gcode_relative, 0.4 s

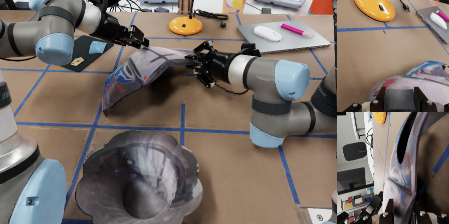R 507 -15 87, 67 65 -34, -33 -15 -93, 22. L 601 141 84, 41 -67 -62, -47 -74 48, 39. Camera -68 11 481, 68 5 -73, 6 -100 -1

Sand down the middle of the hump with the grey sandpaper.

T1 G91 G1 X0.0 Y0.0 Z0.0 A0.0 B0.0 C0.0 S0.3
T2 G91 G1 X-8.9 Y-6.6 Z5.3 A2.1 B-2.6 C-0.1 S0.0
